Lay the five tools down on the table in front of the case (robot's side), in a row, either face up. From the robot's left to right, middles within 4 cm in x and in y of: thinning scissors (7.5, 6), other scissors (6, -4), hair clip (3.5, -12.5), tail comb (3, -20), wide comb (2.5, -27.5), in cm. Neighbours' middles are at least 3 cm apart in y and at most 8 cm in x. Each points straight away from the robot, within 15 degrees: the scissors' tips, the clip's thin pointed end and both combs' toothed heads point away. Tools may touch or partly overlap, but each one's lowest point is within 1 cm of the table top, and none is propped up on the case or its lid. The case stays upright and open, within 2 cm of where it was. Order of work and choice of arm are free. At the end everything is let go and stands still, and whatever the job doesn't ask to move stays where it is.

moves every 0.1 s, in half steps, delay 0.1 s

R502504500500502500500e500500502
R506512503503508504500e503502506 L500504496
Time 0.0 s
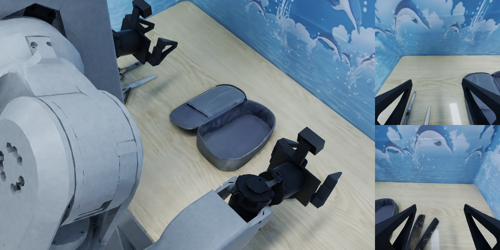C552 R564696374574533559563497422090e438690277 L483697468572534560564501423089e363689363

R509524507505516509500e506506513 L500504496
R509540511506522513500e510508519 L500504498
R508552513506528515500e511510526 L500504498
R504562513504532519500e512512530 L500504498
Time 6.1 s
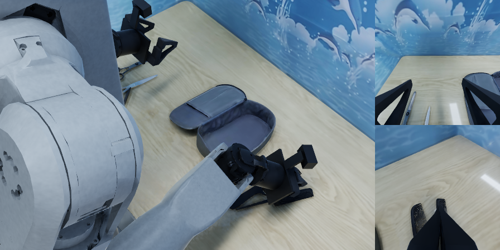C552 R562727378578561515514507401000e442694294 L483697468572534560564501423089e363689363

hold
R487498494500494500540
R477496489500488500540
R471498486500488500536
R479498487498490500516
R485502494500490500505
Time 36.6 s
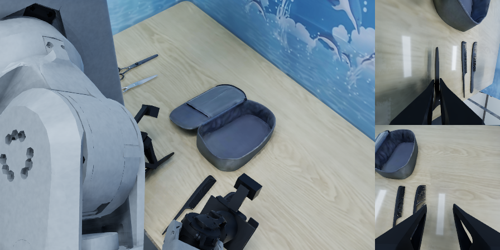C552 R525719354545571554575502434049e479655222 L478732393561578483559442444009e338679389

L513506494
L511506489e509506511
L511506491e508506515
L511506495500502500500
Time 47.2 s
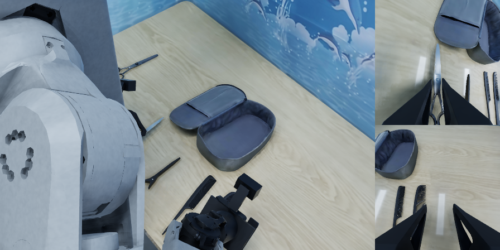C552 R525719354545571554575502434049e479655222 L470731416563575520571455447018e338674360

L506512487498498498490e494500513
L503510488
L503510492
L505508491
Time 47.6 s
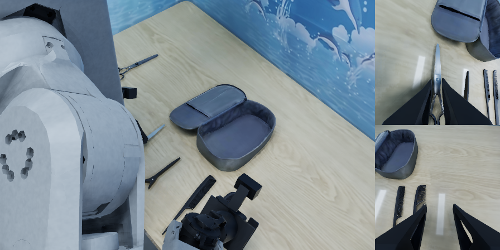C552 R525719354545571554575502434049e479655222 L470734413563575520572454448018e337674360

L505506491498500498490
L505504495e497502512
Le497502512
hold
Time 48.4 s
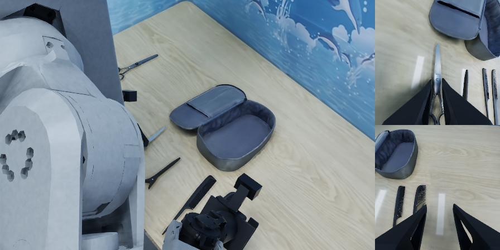C552 R525719354545571554575502434049e479655222 L471734411564575519571453448019e337674361

L500502500500500500512
hold
hold
hold
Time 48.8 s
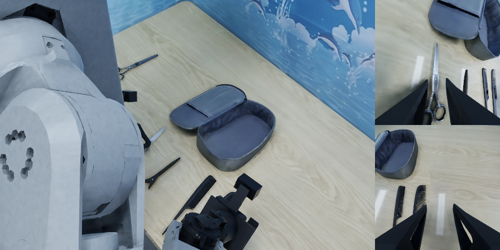C552 R525719354545571554575502434049e479655222 L471734411564575519571452448031e337673361

L484464512
L471426523
L482434518
L491478495
L498506488
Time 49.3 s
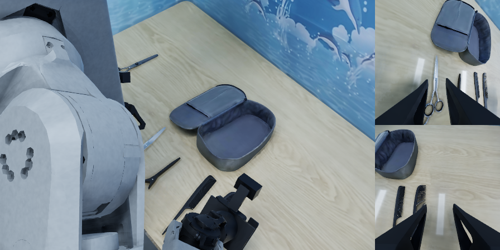C552 R525719354545571554575502434049e479655222 L468724416564574521571453448031e334672362

L499502494
L501498494
L500498496
hold
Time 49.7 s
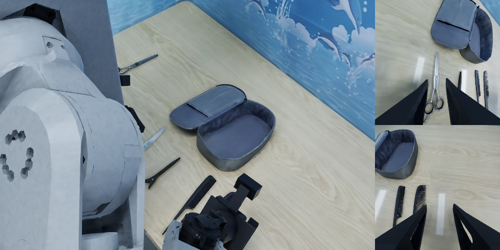C552 R525719354545571554575502434049e479655222 L467725415564574520571453448031e334671361

hold
L499502512504502500500e501504506
L496512550516508502500e501510528
L492522600532516506500e501520559
L480532649545520512500e501524587
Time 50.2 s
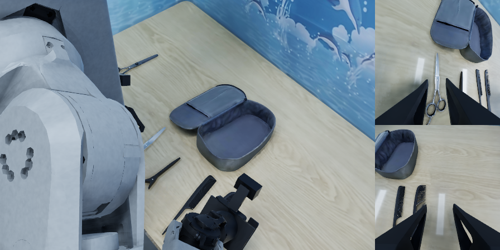C552 R525719354545571554575502434049e479655222 L466728422564574522569459440031e334672366

L482522681551524512500e505528605
L478512691548526516500e506524612
L472504690546524520500e509518610
L472492676540520519500e508510600
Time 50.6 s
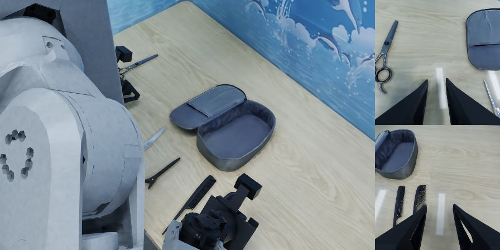C552 R525719354545571554575502434049e479655222 L461731454562571534560486421031e334676382

L477486638530514518500e508506580
L487488587517508510500e506502551
L500494532506504503500e503502523
L505498505
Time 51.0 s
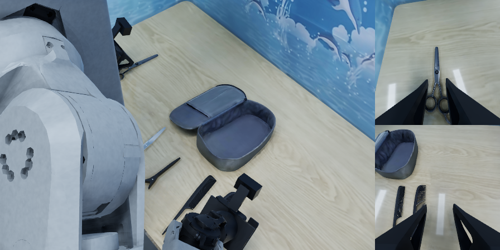C552 R525719354545571554575502434049e479655222 L457729479558570543554507416031e335677396

L504500500
hold
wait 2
L507512505502500500509
L511520509502500500509
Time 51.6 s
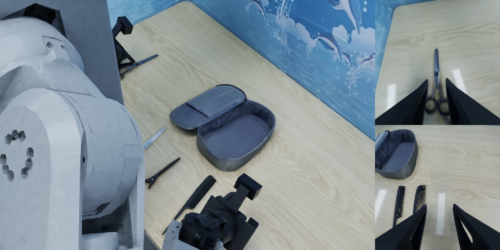C552 R525719354545571554575502434049e479655222 L457729478558570542553507416033e336677397

L511524509500500500505
L512512514
L511508511
L509508511
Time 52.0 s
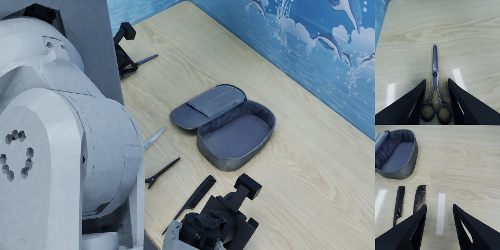C552 R525719354545571554575502434049e479655222 L458734480557571542554507416040e338679398

L509510507502498500500
L509510505
L509508505e504502515
L507504507e500498516
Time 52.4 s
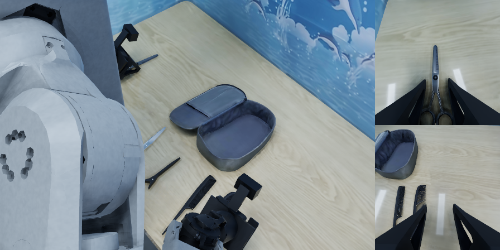C552 R525719354545571554575502434049e479655222 L460736480557570543554507416040e339680398

L501504504
L499502506
hold
hold
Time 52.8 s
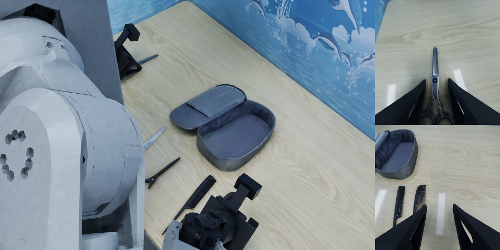C552 R525719354545571554575502434049e479655222 L461736481557570543554507416040e339680400

hold
L500504502500500500492
L500506502500500500492
L498504502500498500485
L496504501500498502485
L496504501500500502485
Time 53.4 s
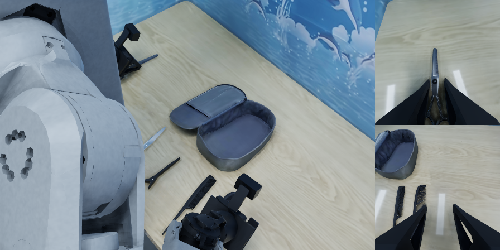C552 R525719354545571554575502434049e479655222 L460736482557569544555508417018e339680400

L499504496498502500489
L500504496498500500493
L500504496498500500493
L500468496500500500493
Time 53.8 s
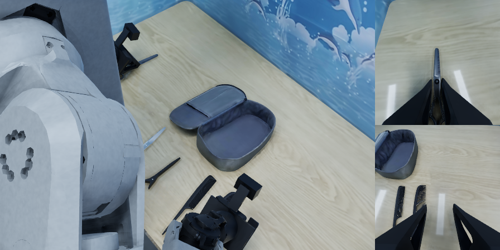C552 R525719354545571554575502434049e479655222 L460736482557569544555508417018e339680400

L500432496
L504440499
L503466506
L497494506
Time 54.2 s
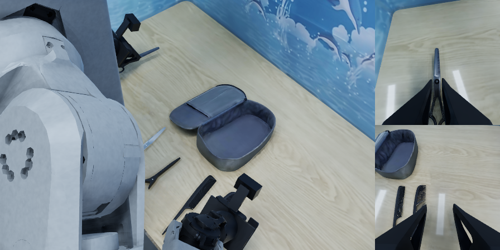C552 R525719354545571554575502434049e479655222 L461728481557570543554507416018e339679400

L500494502
L502494502
L502494502
L502496500e497496510
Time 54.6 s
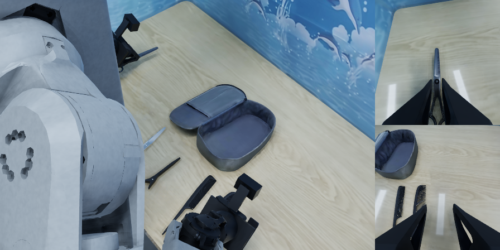C552 R525719354545571554575502434049e479655222 L461729481557570543555507416018e338679400

hold
hold
hold
hold
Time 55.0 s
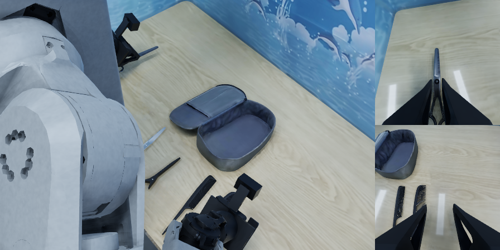C552 R525719354545571554575502434049e479655222 L461728481557570544555508417018e338679400

L498494469
L497490441500496500490
L498490421
L498500415496494500490e487492446
L493500425498492502490
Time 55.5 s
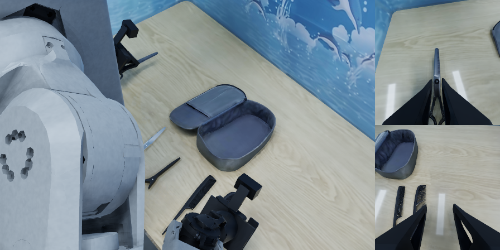C552 R525719354545571554575502434049e479655222 L461726468556569546557507418018e336678392

L493500427498492502490
L495502427498492500490
L495506425498492500490
L493510423498492500490
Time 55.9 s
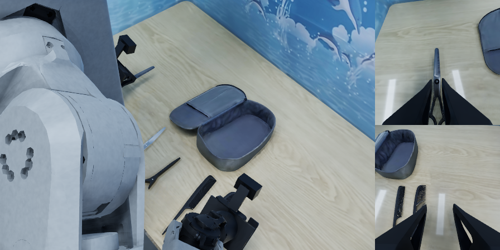C552 R525719354545571554575502434049e479655222 L460726456554570548561507421018e334676382

L493512427500492500490e490484450
L495516427500492500490e491484459
L496516435498494500490
L495510459
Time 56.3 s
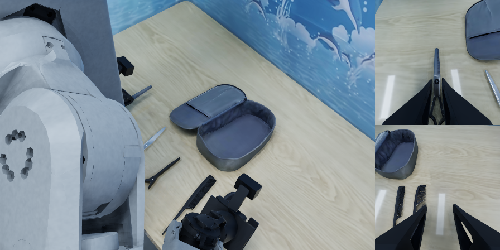C552 R525719354545571554575502434049e479655222 L460729441551570550565507424018e333674372

L495514471
L497518477502498502490
L497522477
L497522475
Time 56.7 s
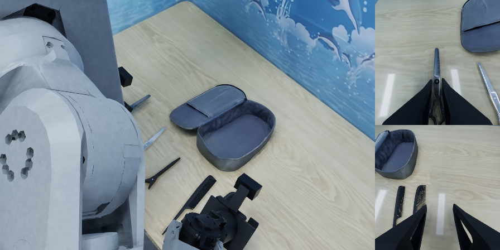C552 R525719354545571554575502434049e479655222 L459731435550570551566507425018e332672368

L496516481500498500490e493496507
L496512487e492496513
L498512488
L497512490
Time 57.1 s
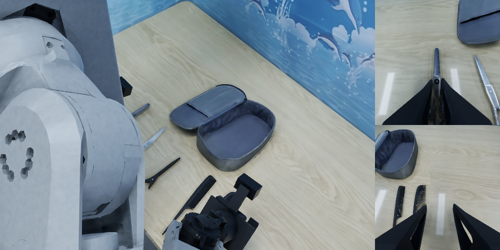C552 R525719354545571554575502434049e479655222 L459734431550570551567507426018e332672368

L499512488
L498510488
L497506494e497500512
L496504500e496500514
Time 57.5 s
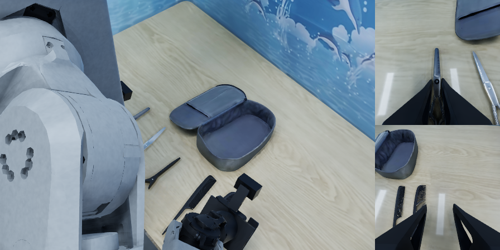C552 R525719354545571554575502434049e479655222 L459736429550570551567507426018e332671368

hold
hold
hold
hold
L500502500500498500516
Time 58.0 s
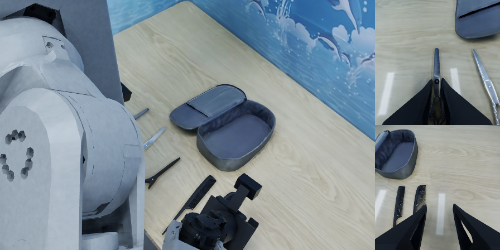C552 R525719354545571554575502434049e479655222 L458736429550570551567507426018e331671369

L500500500500498500516
L500500498500500500512
hold
hold
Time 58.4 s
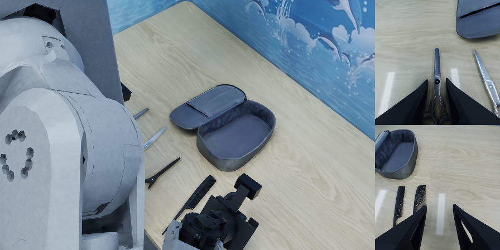C552 R525719354545571554575502434049e479655222 L458736429549570552567507426032e331671369

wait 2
L502476498
L502454498
L479432520498502498500
L453432537494504497500
L444454542498506500500e439452551
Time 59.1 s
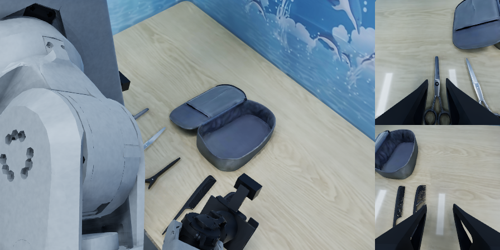C552 R525719354545571554575502434049e479655222 L457726431552569550567504426032e328669370

L461478523e453462551
L477492507496506500500
L480490512
L484490514
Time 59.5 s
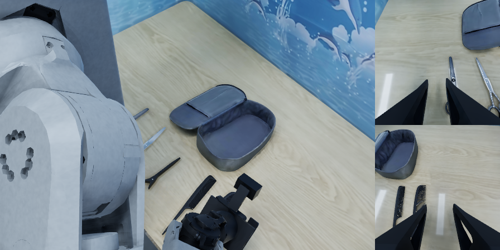C552 R525719354545571554575502434049e479655222 L450721437553570548565503424032e320662377

L487494508
L487494506498502500500e482482528
L489492509e480480532
L487492510
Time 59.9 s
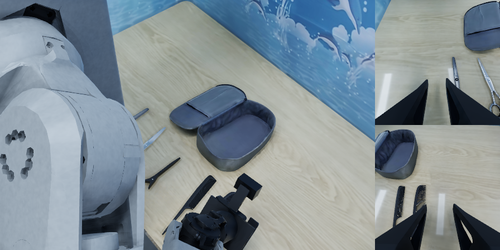C552 R525719354545571554575502434049e479655222 L448720438554570546564502423032e317659379

L489494511502502500500
L494498501
hold
hold
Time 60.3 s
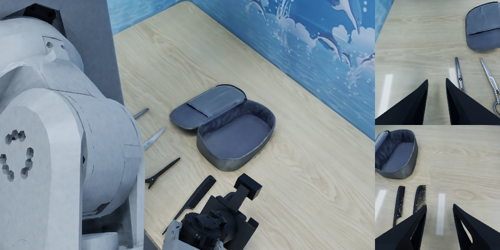C552 R525719354545571554575502434049e479655222 L446719440554570547564503423032e315657383

hold
hold
hold
hold
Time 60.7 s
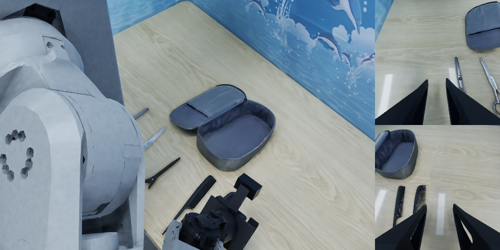C552 R525719354545571554575502434049e479655222 L446719440554570547563502423032e315657383

hold
hold
hold
hold
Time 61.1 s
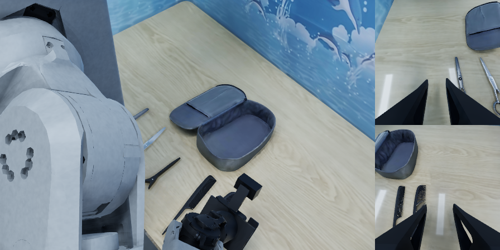C552 R525719354545571554575502434049e479655222 L446719440554570547563503423032e315657383

hold
hold
hold
hold
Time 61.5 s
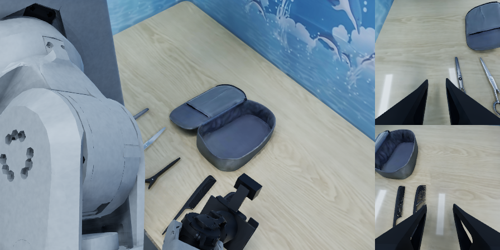C552 R525719354545571554575502434049e479655222 L446719440554570547563503423032e315657383

done
